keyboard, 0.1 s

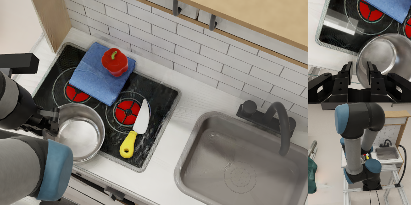R -204 832 288, 26 97 1, 96 -26 -9, 24. Camera 945, 0 93 38, 100 0 0

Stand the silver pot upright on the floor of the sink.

> d1 f3
